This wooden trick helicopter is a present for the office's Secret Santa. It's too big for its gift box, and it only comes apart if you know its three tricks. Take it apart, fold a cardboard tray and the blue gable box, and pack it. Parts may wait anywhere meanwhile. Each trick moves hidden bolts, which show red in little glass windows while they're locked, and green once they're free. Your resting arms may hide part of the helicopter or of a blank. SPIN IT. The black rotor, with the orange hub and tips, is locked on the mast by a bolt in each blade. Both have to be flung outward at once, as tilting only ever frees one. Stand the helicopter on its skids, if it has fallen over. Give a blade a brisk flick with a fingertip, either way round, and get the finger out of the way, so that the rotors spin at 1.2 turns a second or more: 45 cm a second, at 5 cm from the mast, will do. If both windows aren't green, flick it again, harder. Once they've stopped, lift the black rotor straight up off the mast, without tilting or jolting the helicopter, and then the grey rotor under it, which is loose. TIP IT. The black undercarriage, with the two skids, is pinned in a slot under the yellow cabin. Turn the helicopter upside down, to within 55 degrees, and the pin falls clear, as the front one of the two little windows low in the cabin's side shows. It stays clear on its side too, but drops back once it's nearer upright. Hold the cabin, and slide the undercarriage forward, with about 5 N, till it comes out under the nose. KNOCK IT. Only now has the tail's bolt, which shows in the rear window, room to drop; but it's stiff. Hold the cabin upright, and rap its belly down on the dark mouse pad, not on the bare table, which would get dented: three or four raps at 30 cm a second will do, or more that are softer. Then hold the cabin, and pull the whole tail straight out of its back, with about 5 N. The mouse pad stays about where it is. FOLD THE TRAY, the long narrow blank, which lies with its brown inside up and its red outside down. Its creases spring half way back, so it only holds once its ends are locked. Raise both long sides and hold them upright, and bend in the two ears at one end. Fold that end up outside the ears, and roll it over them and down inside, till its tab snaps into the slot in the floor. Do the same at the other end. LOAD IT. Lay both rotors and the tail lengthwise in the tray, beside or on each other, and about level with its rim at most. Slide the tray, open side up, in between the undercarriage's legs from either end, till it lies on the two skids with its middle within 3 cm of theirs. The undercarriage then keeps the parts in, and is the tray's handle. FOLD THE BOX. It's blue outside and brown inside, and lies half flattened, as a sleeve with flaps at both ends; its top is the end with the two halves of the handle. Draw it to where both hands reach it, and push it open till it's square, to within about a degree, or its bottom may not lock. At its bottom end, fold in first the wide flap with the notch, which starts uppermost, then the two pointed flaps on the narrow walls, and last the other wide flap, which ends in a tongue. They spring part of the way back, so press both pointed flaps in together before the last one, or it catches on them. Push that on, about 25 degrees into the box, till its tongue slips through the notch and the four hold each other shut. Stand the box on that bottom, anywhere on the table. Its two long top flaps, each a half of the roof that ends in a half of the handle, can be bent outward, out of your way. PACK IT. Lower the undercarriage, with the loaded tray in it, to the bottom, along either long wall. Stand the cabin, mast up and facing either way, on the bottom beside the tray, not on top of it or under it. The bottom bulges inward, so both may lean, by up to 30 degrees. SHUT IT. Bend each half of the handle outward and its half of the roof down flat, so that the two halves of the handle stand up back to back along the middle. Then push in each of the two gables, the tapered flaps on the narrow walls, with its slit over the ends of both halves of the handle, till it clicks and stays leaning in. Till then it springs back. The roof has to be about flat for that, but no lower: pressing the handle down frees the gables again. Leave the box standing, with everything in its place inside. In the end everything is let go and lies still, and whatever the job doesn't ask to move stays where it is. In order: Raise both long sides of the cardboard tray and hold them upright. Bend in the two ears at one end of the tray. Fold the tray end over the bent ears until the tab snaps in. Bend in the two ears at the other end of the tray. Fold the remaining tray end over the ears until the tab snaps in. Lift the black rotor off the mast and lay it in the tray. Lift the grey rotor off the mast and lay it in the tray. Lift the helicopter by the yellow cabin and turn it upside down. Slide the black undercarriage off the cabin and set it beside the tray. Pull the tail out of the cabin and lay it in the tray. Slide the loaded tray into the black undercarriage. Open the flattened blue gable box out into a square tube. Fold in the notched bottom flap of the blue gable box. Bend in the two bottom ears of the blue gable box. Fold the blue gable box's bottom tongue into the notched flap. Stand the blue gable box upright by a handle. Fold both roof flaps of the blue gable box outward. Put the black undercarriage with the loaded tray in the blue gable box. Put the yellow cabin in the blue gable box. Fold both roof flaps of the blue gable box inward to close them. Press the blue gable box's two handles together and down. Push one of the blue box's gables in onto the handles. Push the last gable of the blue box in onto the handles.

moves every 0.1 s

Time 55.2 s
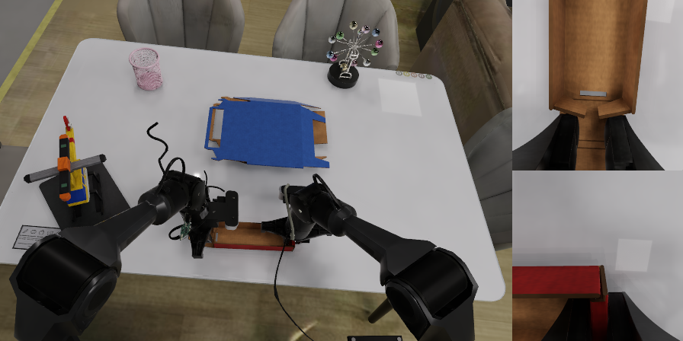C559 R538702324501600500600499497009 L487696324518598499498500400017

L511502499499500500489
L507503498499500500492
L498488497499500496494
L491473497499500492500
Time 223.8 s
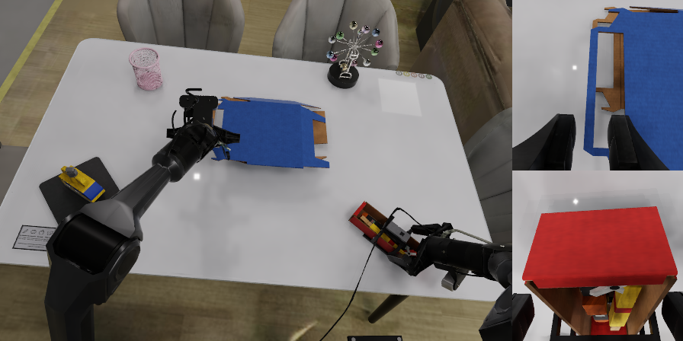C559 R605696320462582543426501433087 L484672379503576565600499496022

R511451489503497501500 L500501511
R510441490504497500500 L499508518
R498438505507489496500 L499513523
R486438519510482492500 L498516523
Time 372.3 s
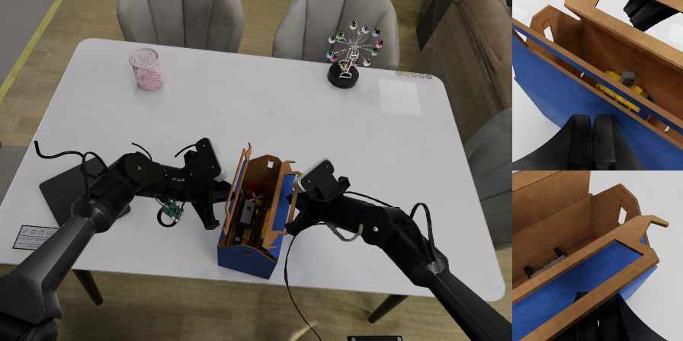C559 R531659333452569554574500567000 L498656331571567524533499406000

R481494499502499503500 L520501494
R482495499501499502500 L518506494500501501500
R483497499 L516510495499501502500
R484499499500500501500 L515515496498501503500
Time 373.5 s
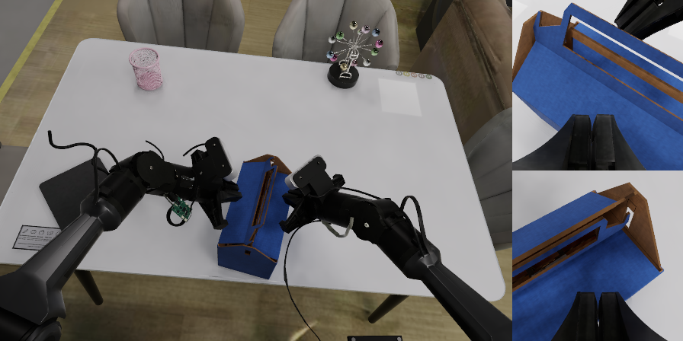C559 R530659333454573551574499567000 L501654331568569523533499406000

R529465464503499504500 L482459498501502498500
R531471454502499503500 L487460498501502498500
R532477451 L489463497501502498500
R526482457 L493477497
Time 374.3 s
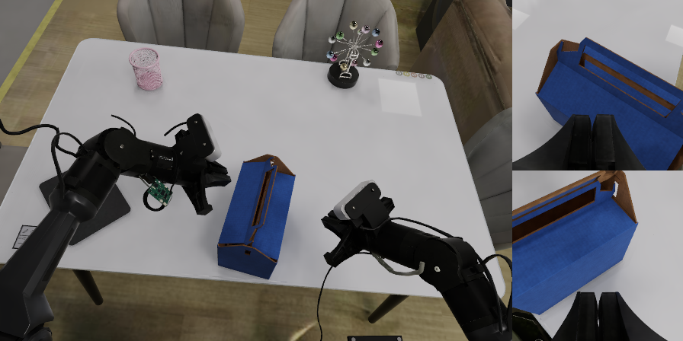C559 R545648316454571554574497567000 L495641331571567524532500405000

R497498492499499503500 L500497498
R496498492499499503500 L500497498
R496498492499499503500 L500497498
R496498493499499504500 L500497498
R496498493499499504500 L500498499
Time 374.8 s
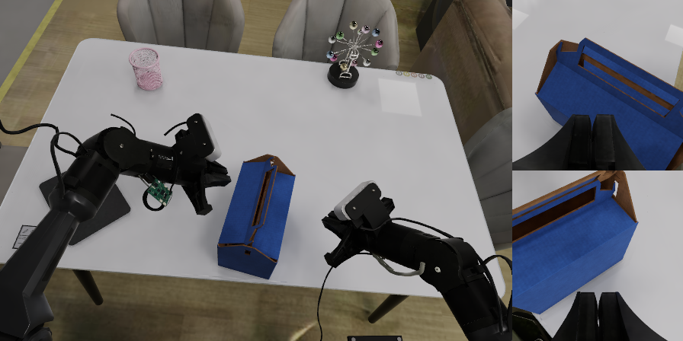C559 R545648316454571554574497567000 L495641331571567523532500405000

R496498492499499503500
R496498492499499503500
R496498492499499503500
R496498492499499503500
R496498492499499503500
R496498492499499503500
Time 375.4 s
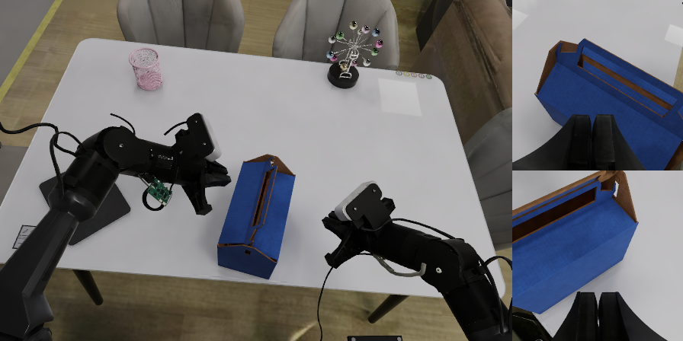C559 R545647316454571554574498567000 L495640331571567523531500405000

R496499494499499503500
R497499496
R498500498
R499500498
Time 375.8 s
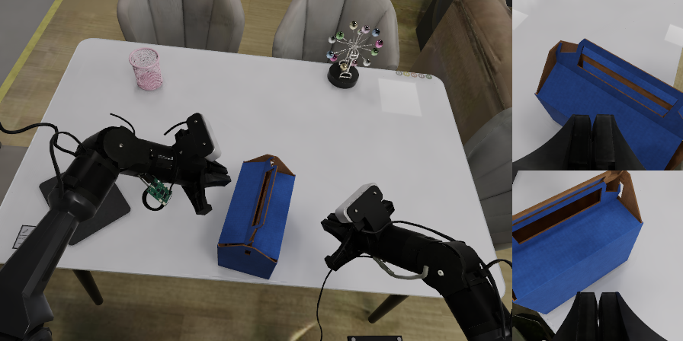C559 R544647315452570553574500567000 L495640331571567523531500405000

hold
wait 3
R496502493500501501500 L502499501500497500540
R493504487501503501500 L504498502500494500540
R492505484502504502500 L508496505499488500537
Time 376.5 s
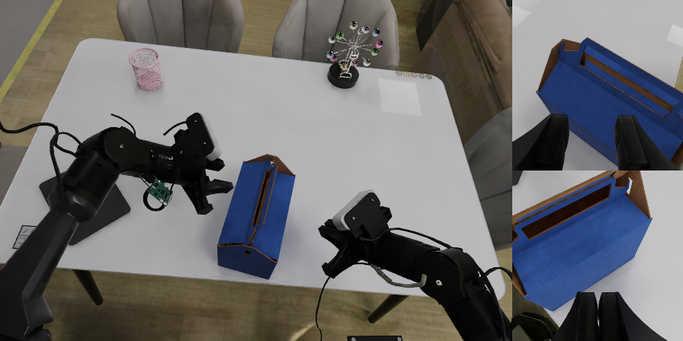C559 R543648311452570553574501567000 L496640331569567525535499406037

R492505485503506502500 L513494507500484500518
R493504487504506501500 L516493509500480500506
R492503487504506501500 L516491511501478500500
R492503488504506502500 L516490513501476500500
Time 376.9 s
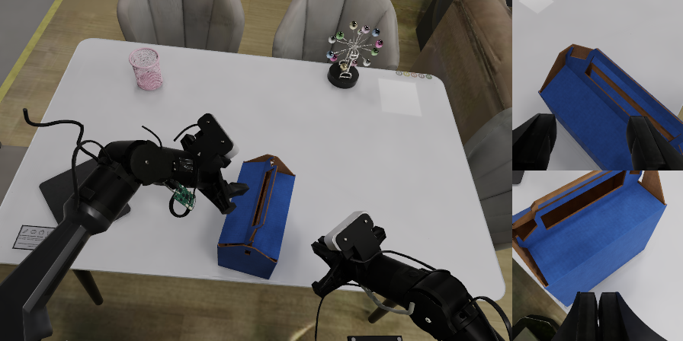C559 R540651304454569555578502563000 L501640331562570535552497415049

R492502489505506502500 L516489514502476500500
R491502490506505502500 L516490515503475500500
R490500491507505502500 L516492517504476500500
R488500493507505502500 L516495519505476500500
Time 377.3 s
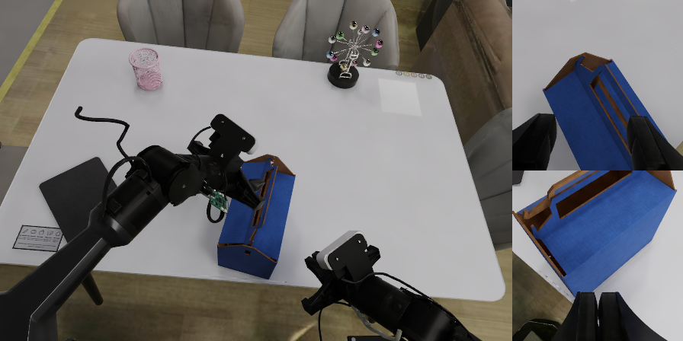C559 R536654298455568558581503558000 L507639332549573547573495431049

R487500494507504501500 L516495520505477500500
R487502495507504500500 L517495520506478500500
R486503497507504499500 L516495519507479501500
R484505499507504498500 L515497517507480502500
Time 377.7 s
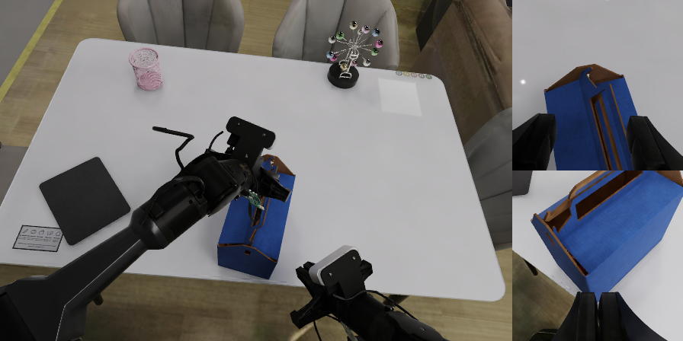C559 R533654294455565561583506555000 L512640335537574556586495449049

R483505501508504498500 L515497517507480502500
R482505503509504497500 L514498517507482502500
R482505505509503497500 L512499516507483502500
R481505507509503497500 L507501516506488503500
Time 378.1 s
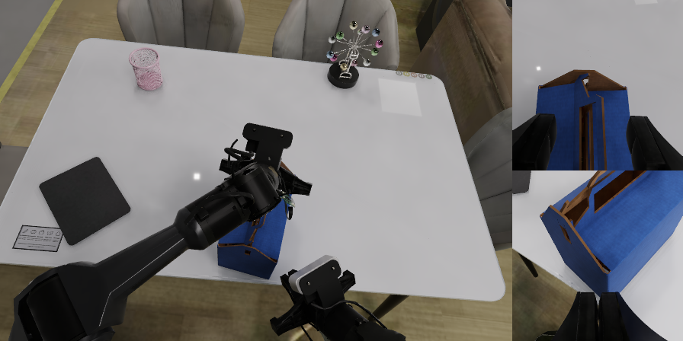C559 R526658291457565563586507551000 L518643337524576561595495470049

R480503508510503498500 L504502515506492504500
R479502509511503498500 L501504514505496504500
R478499509511503498500 L499505514505499504500
R477497509511503499500 L498506513505501504500
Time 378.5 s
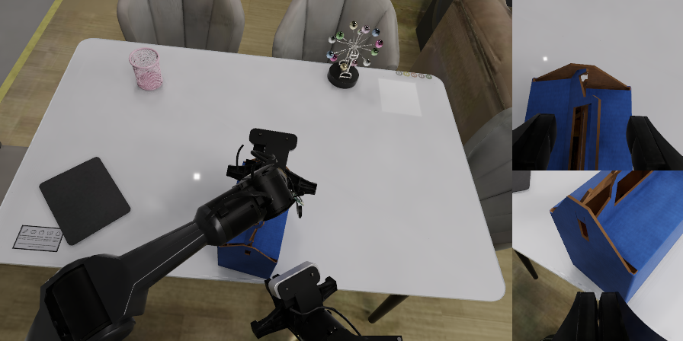C559 R519663290460565564587507548000 L521650339517579559597496477049

R476496509512503499500 L497506514505501504500
R484493511512503499500 L498508514504502504500
R492489512512502499500 L497510514504502504500
R497486513511501498500 L497504513505502504500
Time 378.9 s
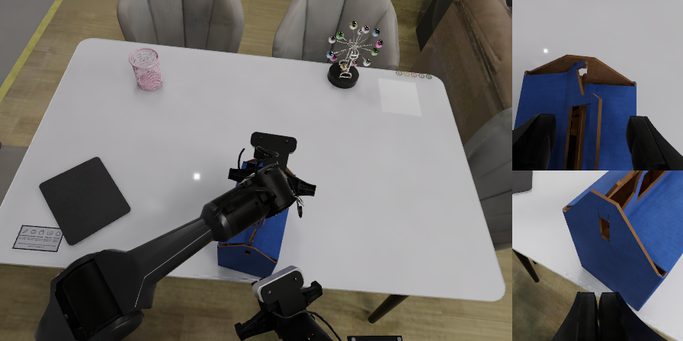C559 R514666290461565565588507546000 L521655340516581556598496479049

R499485513511500498500 L497498511506503503500
R500485513511500498500 L497492510508503503500
R501486513511500498500 L496490510508503503500
R501486513511500497500 L496489510508503503500
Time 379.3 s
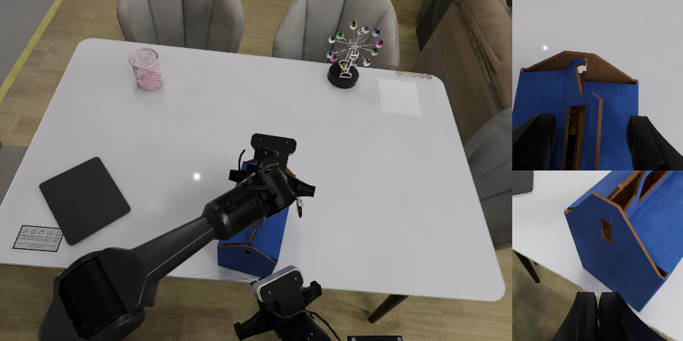C559 R514665290461565565588507546000 L521657340516582555598495479049

R501486513511500498500 L496489510508502503500
R501486512511500498500 L496489510508502503500
R501486512511500498500 L496489510508502503500
R501486513511501498500 L496489510508502503500
R501486513511501498500 L496489510508503503500
R501486513511501498500 L496489510508503503500
R501486513511500498500 L496489510509502503500
R501486512511500498500 L496489510509502503500
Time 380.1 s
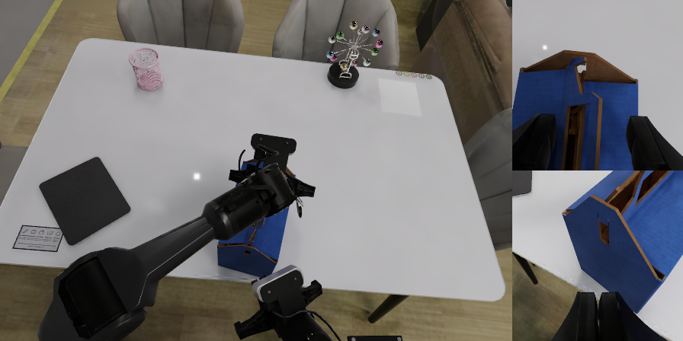C559 R514665290461564566589506546000 L521657340516582555598495479049

R500488511510500498500 L496489510509502503500
R500488510509500498500 L495489511509502503500
R499488510509500499500 L495488511509502503500
R499489510509500499500 L495488511509502503500
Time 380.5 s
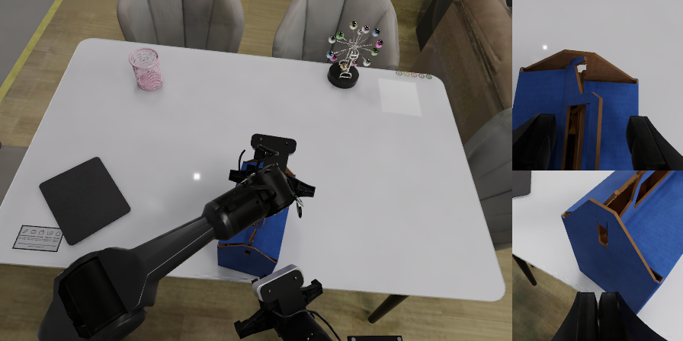C559 R514665290462564567589506546000 L521657340516582555598495479049

R499489509509500498500 L495488511509502503500
R499489509509499498500 L495488511509502503500
R500489509509499498500 L495488511509502503500
R500489509509499498500 L495489510508502503500
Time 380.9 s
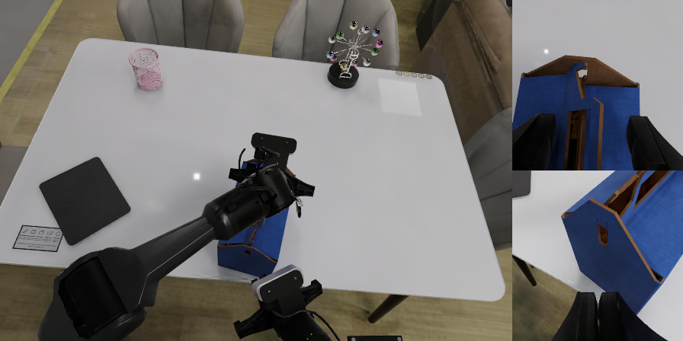C559 R514665290462564567589506545000 L521656341516581557597497477049

R500489509509499498500 L495490508506501502500
R500489509509499498500 L496492505504501502500
R500489509509499498500 L497493503503501501500
R500489509509499498500 L498493502503501501500
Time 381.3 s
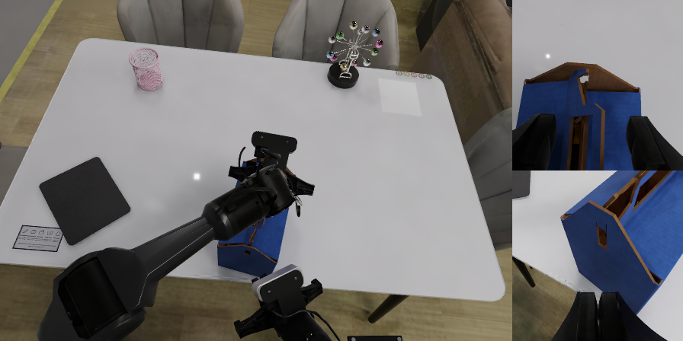C559 R514664291462563568589504546000 L521656342516580558597498477049

R499490508508499499500 L498493503503501501500
R499493506506499499500 L498494503503501501500
R499496504503500500500 L497494503503501501500
R499497502 L498494502503501501500
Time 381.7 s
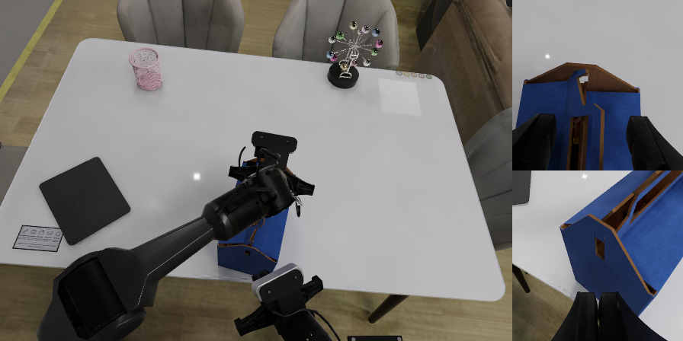C559 R514662292462560570589502546000 L521656342516580558597498477049

R500497502 L497494502503501502500
R500498502 L497493503503501502500
R500498502 L497493503503501501500
R500498502 L497493503503500501500
R500498502 L497494503503500501495
R500498502 L496494503503500501495
R500498502 L495495504503500501490
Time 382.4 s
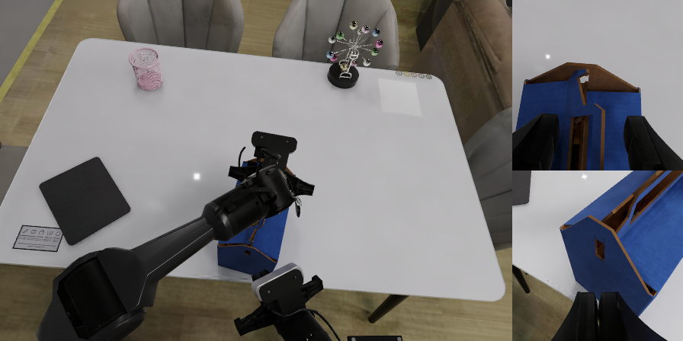C559 R514662292462560570589502546000 L521656342516580558597498477043

R500498502 L494496504503500501490
R500498501 L493497505503500501490
R500499501 L493497505503500501490
L494499505503500501490
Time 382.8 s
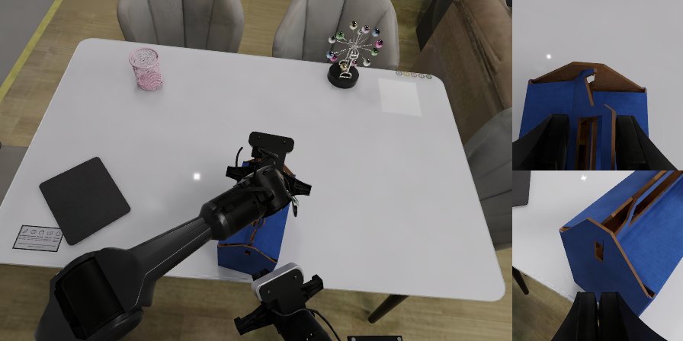C559 R514662293462560571589501546000 L520657342515580559597498477028

L496500504503500501490
L497503504503500501490
L497504503503500501490
L498505503502501500491
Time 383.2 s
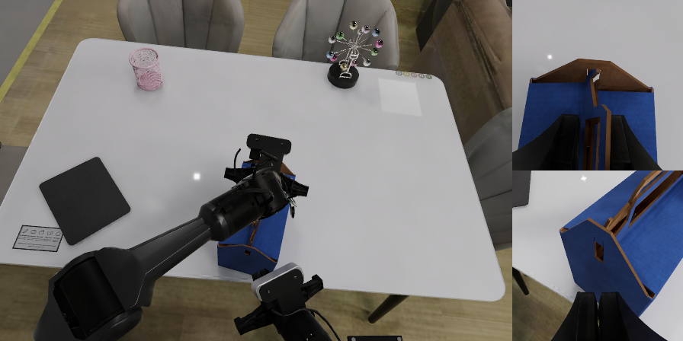C559 R514662293462559571589501546000 L519659343515579559597499477014

L498506503502501501495
L498506503
L498507503
L497505503
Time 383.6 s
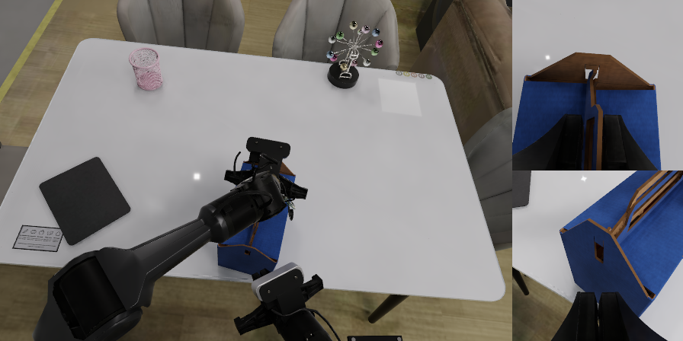C559 R514662293462559571589501546000 L519662343516579559597498476011

L497503502
L497501502
L497500502
L496499503
L496499503
L496499503
L497500502
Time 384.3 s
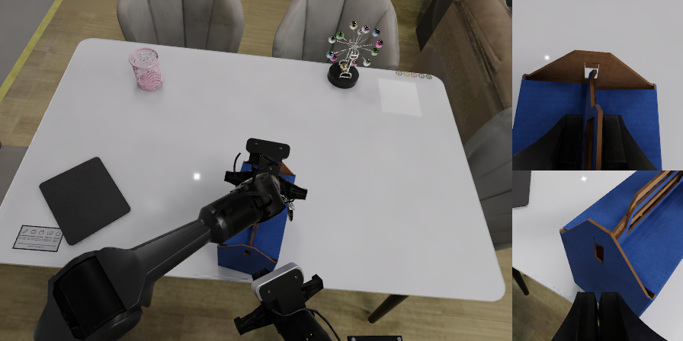C559 R514662293462559571589501546000 L519662343516579559597498476011

L497499502
L497499502
L497500502
L497500501
L498500501
L498500501
L498499501
L497500502
L497500502
L498500501
L498500501
L498500501
L498500501
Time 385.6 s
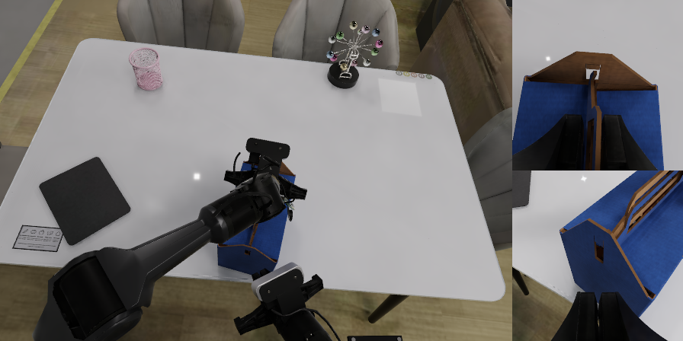C559 R514662293462559571589501546000 L519662343516579560597498476011

L497500501
L498500501
hold
hold
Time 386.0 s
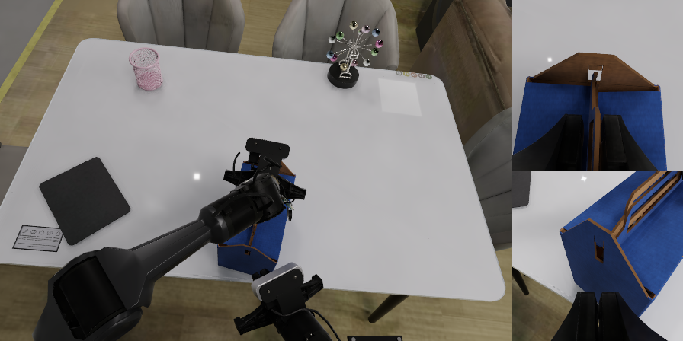C559 R514662293462559571589501546000 L519662343515578560597499476011

hold
L499499501501499500514
L499499501500499500514
L499499500500500500508
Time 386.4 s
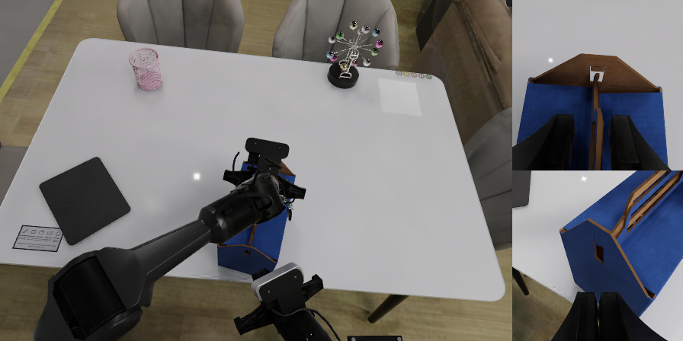C559 R514662293462559571589501546000 L518662343515578561597499477024

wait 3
L500502500
L500504500
L501506500
L501506500
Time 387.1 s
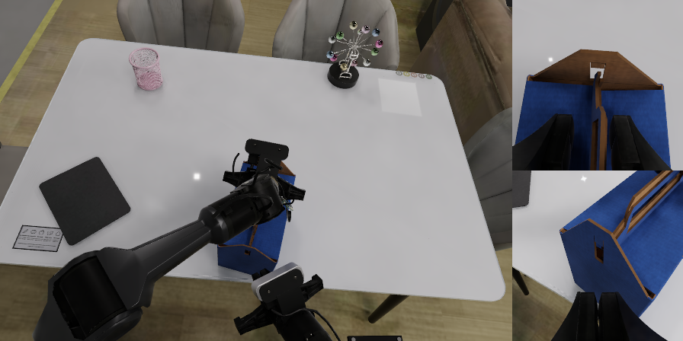C559 R514662293462559571589501546000 L518663343515578560597500476024

L501506500
L501507501
L501505501
L501503501
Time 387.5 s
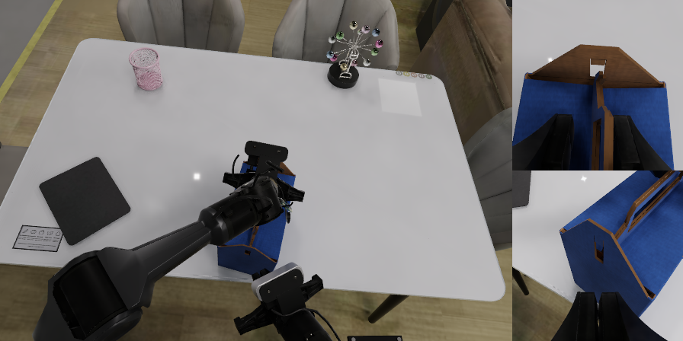C559 R514662293462559571589501546000 L518664343515578560597500476024

L501503501
L501503501
L501503501
L501502501
L501502501
L501502500
L501502500
L501502501
L500502501
L500502501
L501502500
L501502500
L501502500
L500502501
L500502501
L500502501
L501502500
L500502500
L500502500
L500502501
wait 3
R498501502500499499500 L501501500500500500495
R497502504499498499500 L500501500500500500495
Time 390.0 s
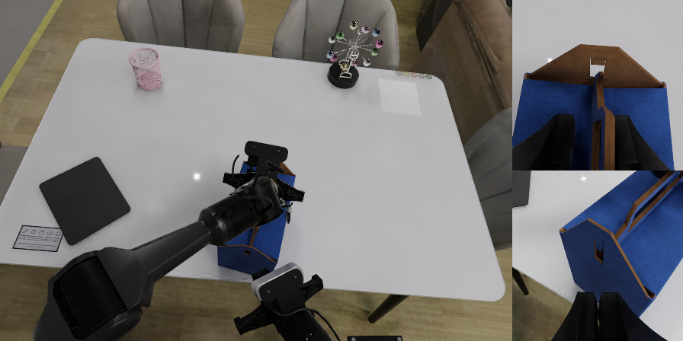C559 R514662293462559571589501546000 L518665343515578561597499476022

R496502506499496499500 L500500500500500500490
R494502506498495499500 L500500500500500500490
R494502505498495499500 L500500500500500500491
R493502505497496499500 L500500500500500500494
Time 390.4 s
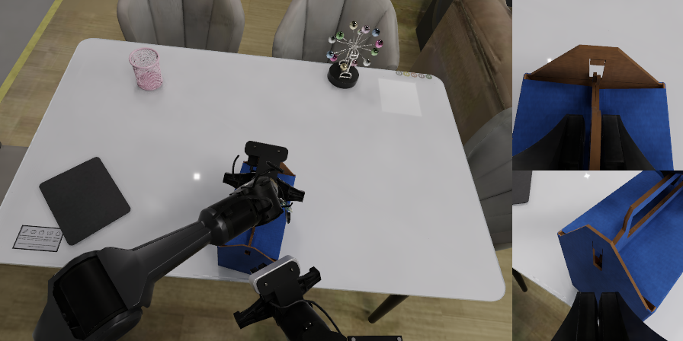C559 R513663295461560570587499549000 L518664343515578561597499476009

R493502504497496499500 L500500500500500500495
R493503504496496500500 L499500500500499501495
R493503503496496500500 L499500500500499501495
R493503503496496500500 L499500500500499500495
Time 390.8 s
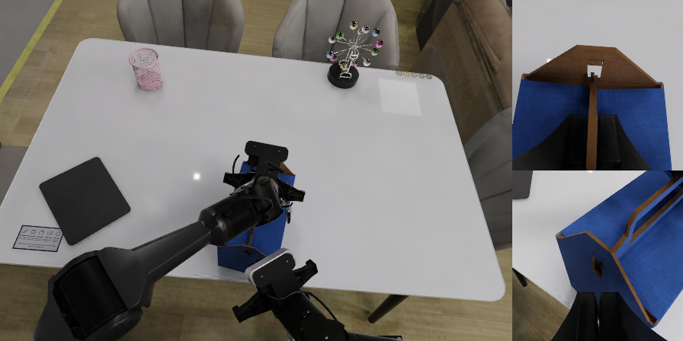C559 R512664298461563567585498552000 L519664343516578561597499476005

R495501505497496501500 L499500501500499500505
R497500507497497502500
R498499509498498502500
R498499509498499502500
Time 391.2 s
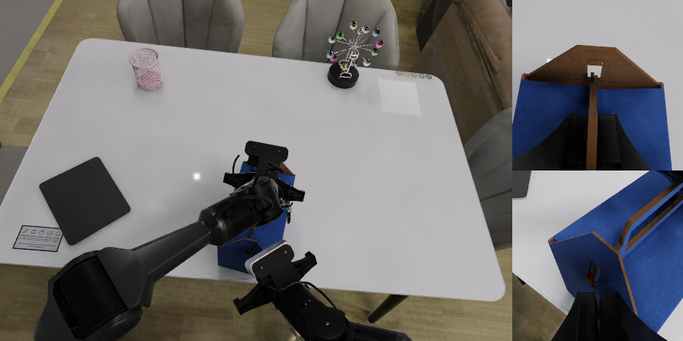C559 R513664301460563566584497553000 L519664343516578561597499476005

R498498509498499503500
R498498509497499503500
R498498505498499503500
R499498503498500502500
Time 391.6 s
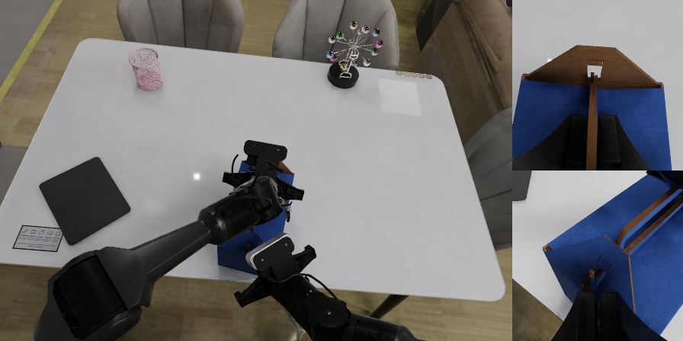C559 R512664304459563565584498555000 L518664344515578561597499477005

hold
hold
R498499494
R496499487498500502500
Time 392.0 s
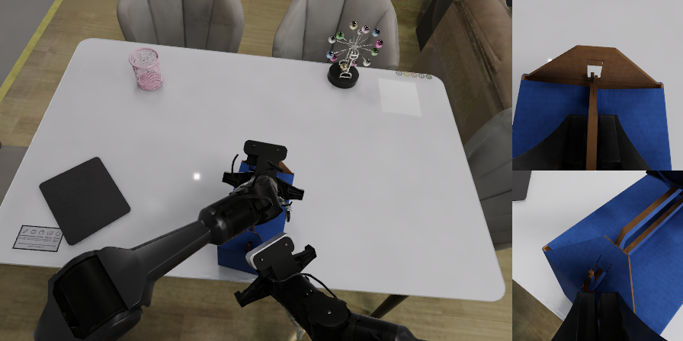C559 R512664303459563565584498554000 L518664344515578561597499477005

R495500480498500502500
R494500476498500502500
R497509483498500502500
R501517492
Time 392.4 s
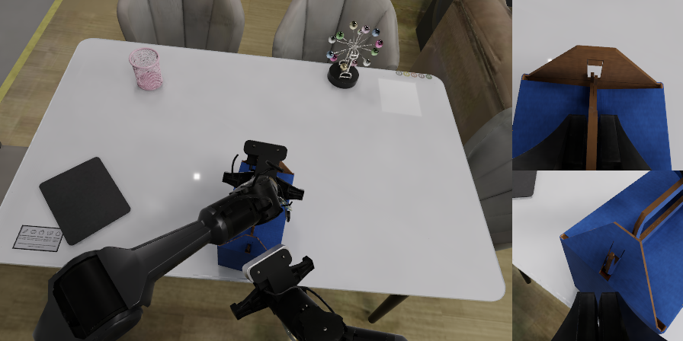C559 R511665299459564565584499553000 L518664344515578561597499477005

R505525498
R504529498
R502520498
R501511498
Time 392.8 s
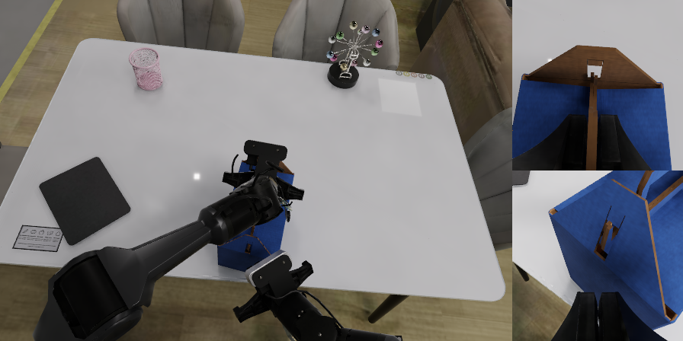C559 R512672299458564565584500554000 L518664344515578561597499477005

R501504498
R502503498
R502503498
R503503498
R503503498
R503503498
R502503498
R502503498
R502502499
R502502499
R502502499
R502502498
R502501499
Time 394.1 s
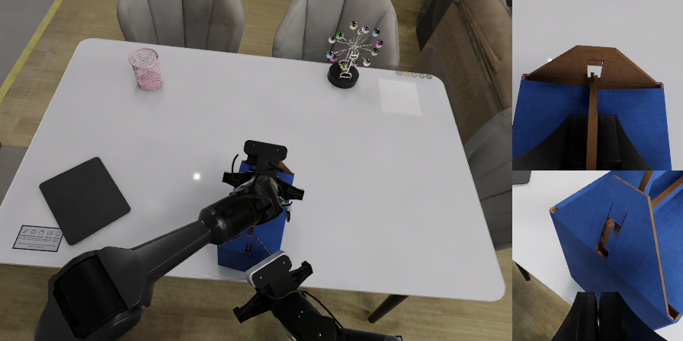C559 R512673298458564565584500555000 L518664344515578561597499477005

R502501499
R501501499
R501501498
R501501498
R502501499
R501501498
R501501498
R501501498
R501501499
R501501498
R501501499 L500499499500500500535
R501501499 L499498499500500500535
R501501498 L500497500500500500523
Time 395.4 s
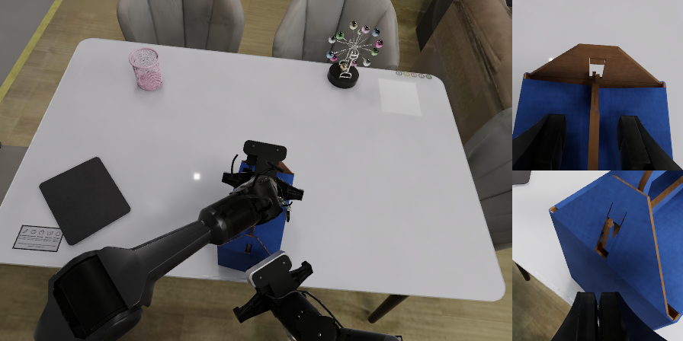C559 R512673299458564565584500555000 L518665344514578561598499478037

R501501499 L501495500500501500505
R501501499 L502481501502501499500
R501501498 L503466503504501498500
R501501498 L504458506504501497500
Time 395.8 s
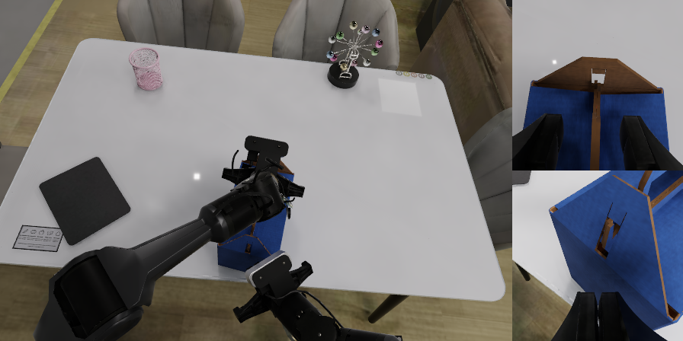C559 R512673299458564565584500555000 L518660345513577562597501478039

R501501499 L504456507504501497500
R501501499 L506467518503501497500
R501501499 L507480529502500498500
R501501499 L508491538
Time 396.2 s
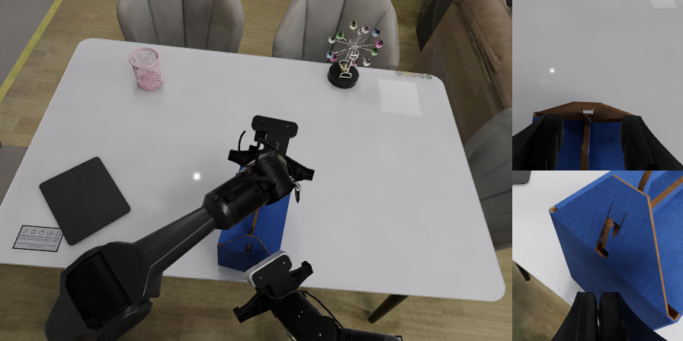C559 R512673299458564565584500555000 L520651349515575564597501476039

R501501498 L507496542
R501501499 L506500534
R501501499 L505503524502501497500
R501501499 L504508513502501497500
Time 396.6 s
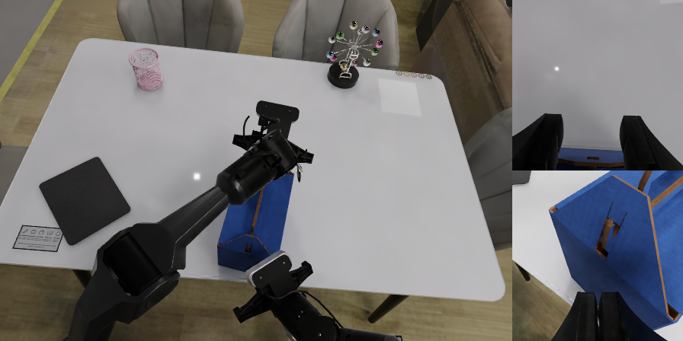C559 R512673299458564565584500555000 L522656361512577562597503478039

R501501498 L504511507503501496500
R501501499 L505504504503502495500
R501501499 L504497503504501495500
R501501499 L503488504504501495500
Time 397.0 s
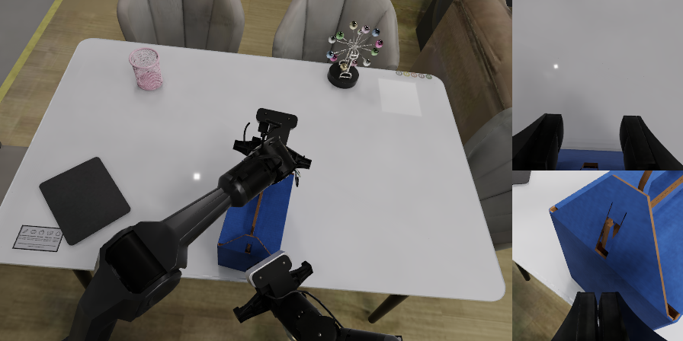C559 R512673299458564565584500555000 L522662361512578562597503477039

R501501499 L502485504504500495500
R501501499 L502485503504500495500
R501501499 L502485503504500495500
L502485503504500495500
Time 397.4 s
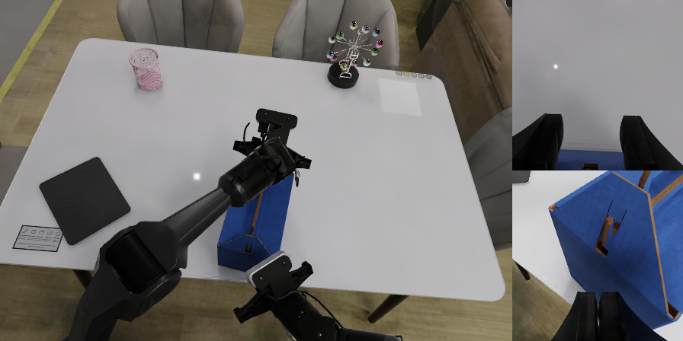C559 R512673298458564564584500555000 L522662361512578562597503477039

L502485503504501495500
L502484503504501495500
L502484503504501495500
L502484503504501495500
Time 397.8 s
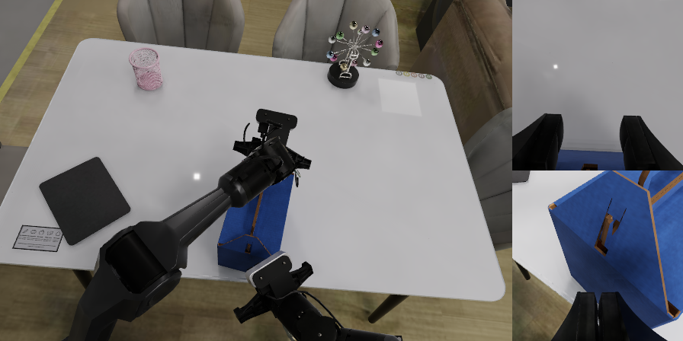C559 R512673298458564564584500555000 L522662361512578562597503477039

L502484503504501495500
L502483503504501495500
L502483503504501495500
L502483503504501495500
L502483503504501495500
L502483503504501495500
L502483503504501495500
L502485502503500496500
L501490501502500497500
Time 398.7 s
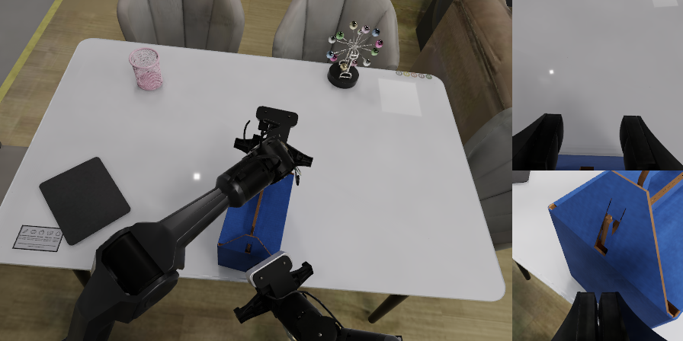C559 R512673298458564564584500554000 L523660361515576563597501476039

L501495500
L501496500
L501497500
L501497500
L501497500
L499497495
L499498490
